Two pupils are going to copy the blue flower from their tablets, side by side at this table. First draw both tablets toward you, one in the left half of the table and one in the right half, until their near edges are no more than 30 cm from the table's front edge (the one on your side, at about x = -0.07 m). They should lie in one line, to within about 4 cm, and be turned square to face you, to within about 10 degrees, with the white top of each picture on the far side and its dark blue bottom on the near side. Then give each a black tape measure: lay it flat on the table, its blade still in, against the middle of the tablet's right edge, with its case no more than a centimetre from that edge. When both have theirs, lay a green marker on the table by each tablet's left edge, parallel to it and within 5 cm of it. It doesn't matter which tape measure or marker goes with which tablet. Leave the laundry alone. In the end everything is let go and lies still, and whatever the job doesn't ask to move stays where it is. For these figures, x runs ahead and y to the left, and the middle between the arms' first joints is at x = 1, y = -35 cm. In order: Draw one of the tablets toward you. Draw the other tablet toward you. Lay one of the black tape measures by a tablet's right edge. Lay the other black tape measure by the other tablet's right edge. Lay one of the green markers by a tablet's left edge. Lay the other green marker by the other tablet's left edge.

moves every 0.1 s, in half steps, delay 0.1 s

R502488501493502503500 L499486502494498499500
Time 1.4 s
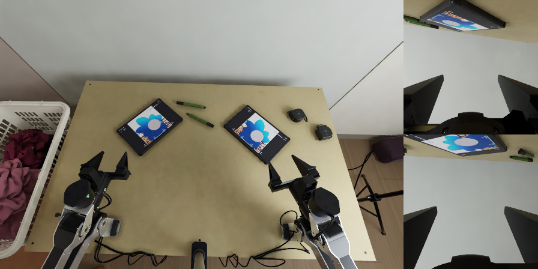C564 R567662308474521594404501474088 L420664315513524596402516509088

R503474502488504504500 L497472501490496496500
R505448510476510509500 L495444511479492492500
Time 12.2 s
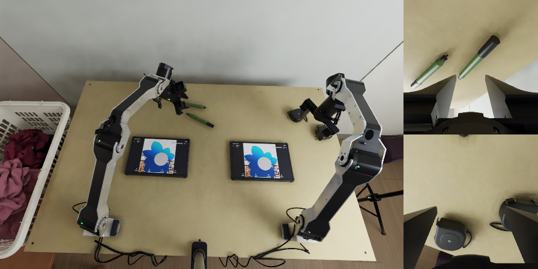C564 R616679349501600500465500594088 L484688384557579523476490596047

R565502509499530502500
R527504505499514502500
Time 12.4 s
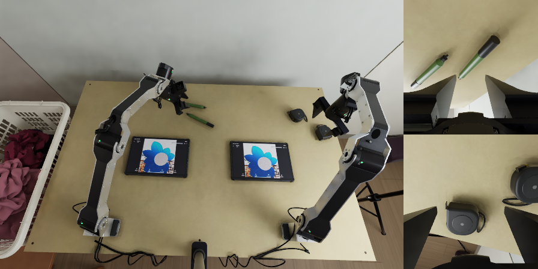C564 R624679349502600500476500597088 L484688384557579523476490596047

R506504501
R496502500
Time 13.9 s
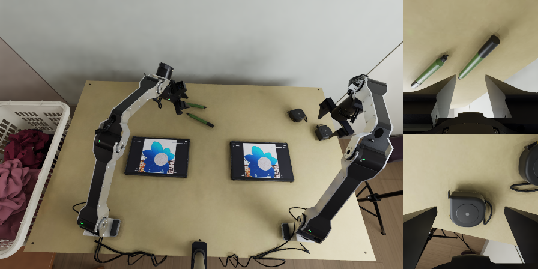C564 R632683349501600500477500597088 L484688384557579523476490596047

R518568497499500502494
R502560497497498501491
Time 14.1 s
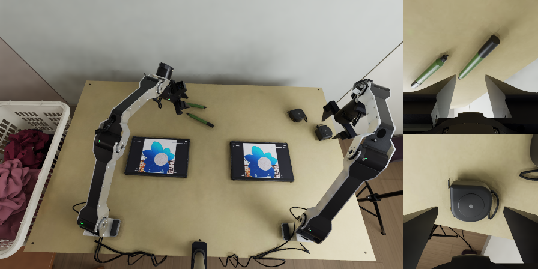C564 R635689349501600501478500598083 L484688384557579523476490596047

R498548496497498501494
R499526497500498500469
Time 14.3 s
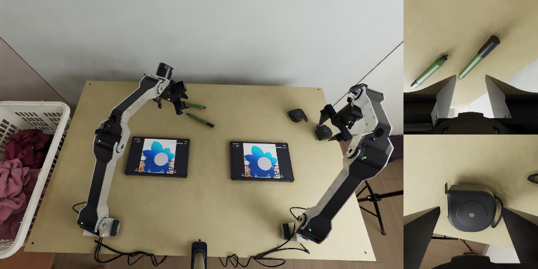C564 R634694348500600499478501598071 L484688384557579523476490596047

R501512498500498500471
R503502499500498500484
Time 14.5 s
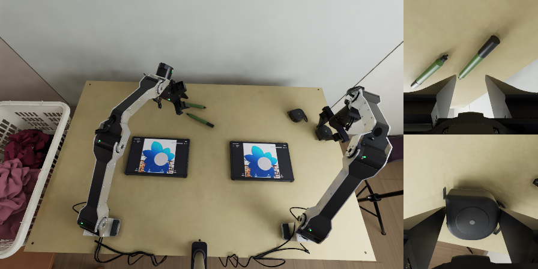C564 R634695349500600500478500598060 L484688384557579523476490596047

R501500498500498500489
R500482496501500498489
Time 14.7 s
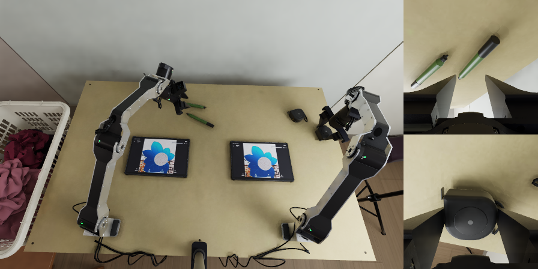C564 R634695348500600500477500597060 L484688384557579523476490596047

R500464493501500498489
R479442473501502498490
R465424457501504498490
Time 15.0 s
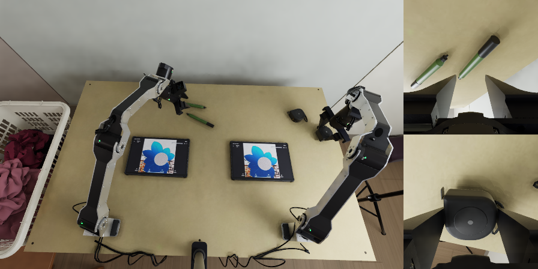C564 R633691346499600499478501598060 L484688384557579523476490596047

R436436432501510498490
R419460417504514498490
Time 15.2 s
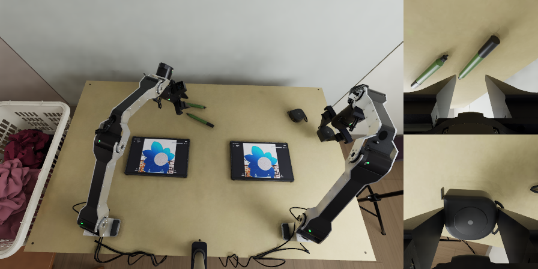C564 R628685341499600499482501598060 L484688384557579523476490596047

R408480406501512498490
R407486403501514498490
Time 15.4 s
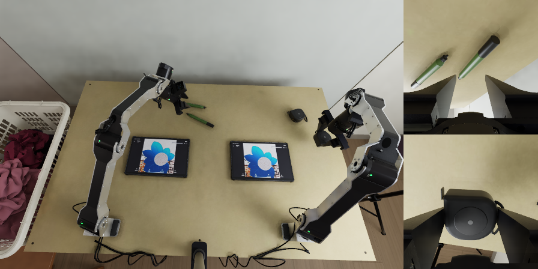C564 R619684332499600498487502599060 L484688384557579523476490596047

R411502408504514498490
R417514414504512498490
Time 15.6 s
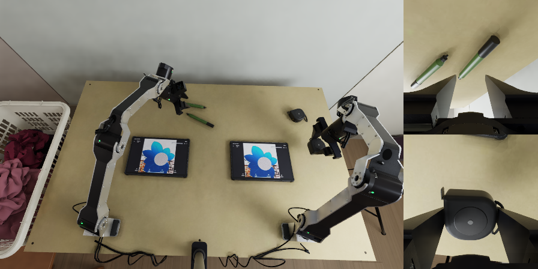C564 R610684323499600498493502600060 L484688384557579523476490596047

R443536439503506499490
R466550463501502498490
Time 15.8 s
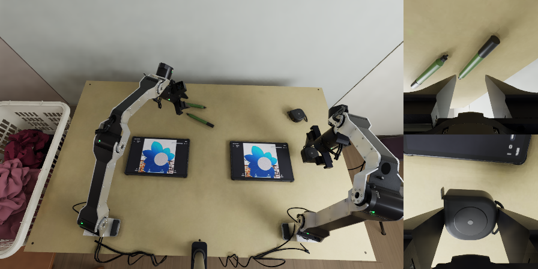C564 R603687316500600498495501600060 L484688384557579523476490596047

R489550484
R495540492
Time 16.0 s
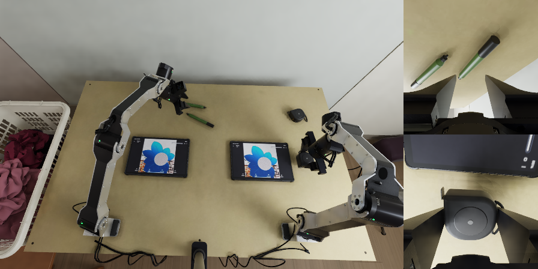C564 R601692314500600499496501600060 L484688384557579523476490596047

R501522498
R502508501
